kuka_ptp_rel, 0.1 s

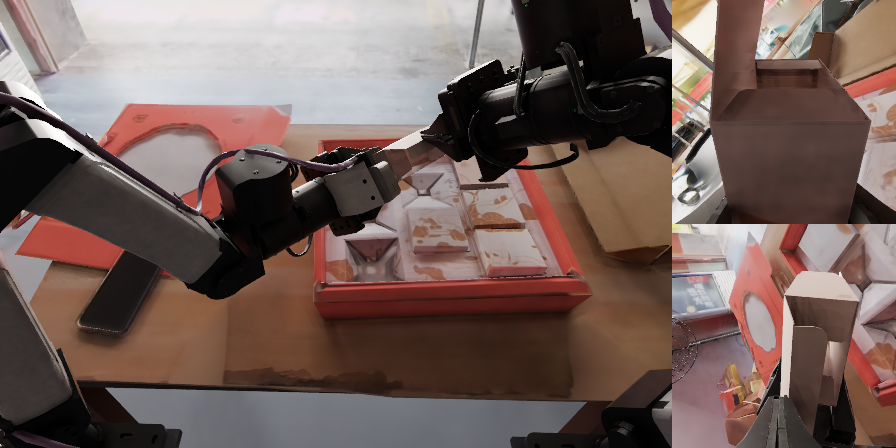R joints 35 63 61 -34 -6 86, 272 -99 280, 60 54 -58, -43 -39 -81, 0. L joints -49 99 36 62 0 45, 305 -45 199, 65 -76 -2, -55 -45 -70, 43. Camera -152 -14 579, 69 4 -73, 3 -100 -3

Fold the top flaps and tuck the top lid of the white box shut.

R: PTP_REL {A1 0.12, A2 -0.22, A3 -1.41, A4 1.18, A5 0.10, A6 0.07}
L: GRIP(37.3)
